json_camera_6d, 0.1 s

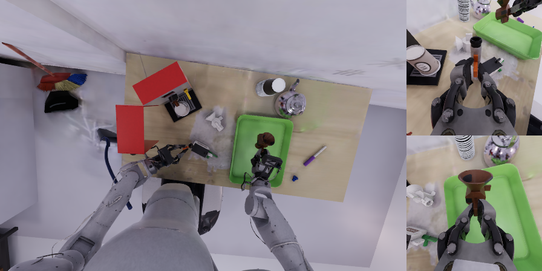R 262 65 809, 17 -86 47, 95 27 14, 8. L -82 56 808, 86 -45 23, 45 89 5, 8. Camera 912, 1 18 -98
{"right": {"position": [0.262, 0.065, 0.809], "rotation": [0.244, -0.428, -0.870, 0.954, 0.267, 0.136], "gripper": 0.008}, "left": {"position": [-0.082, 0.056, 0.808], "rotation": [0.227, -0.058, -0.972, 0.455, 0.889, 0.053], "gripper": 0.008}}

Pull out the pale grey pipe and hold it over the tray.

{"right": {"position": [0.309, 0.063, 0.827], "rotation": [0.275, -0.465, -0.841, 0.923, 0.373, 0.096], "gripper": 0.000}, "left": {"position": [-0.082, 0.056, 0.808], "rotation": [0.226, -0.057, -0.973, 0.454, 0.889, 0.053], "gripper": 0.000}}
